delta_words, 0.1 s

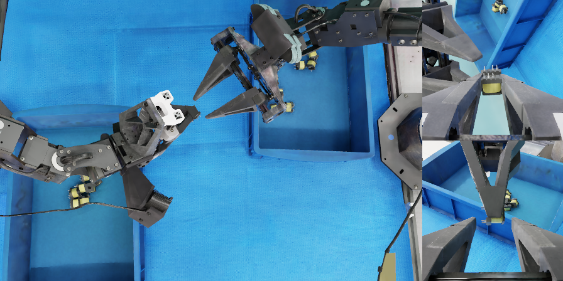R 15 574 179, -82 24 -52, -54 0 84, 31. L -13 581 160, 74 50 44, -43 87 -25, 14. Camera 802, 4 98 21, 100 -4 0

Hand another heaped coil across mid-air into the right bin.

R left 7 down 7 near 3 tipright 1 open 1 L right 0 close 14
